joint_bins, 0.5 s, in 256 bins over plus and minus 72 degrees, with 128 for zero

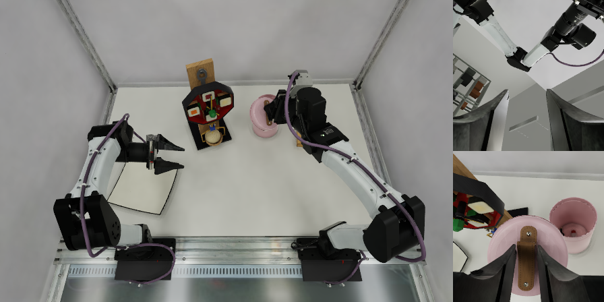R joints 23 75 64 -6 -2 18, 381 -116 296, 87 41 -28, 32 -89 -32, 22. L joints 6 79 65 -85 77 -34, 199 157 300, 6 -98 -21, 72 -10 68, 44. Camera -160 2 970, 49 3 -87, 0 -100 -3

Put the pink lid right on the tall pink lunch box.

123 155 157 107 130 109 0 128 129 129 127 128 129 131
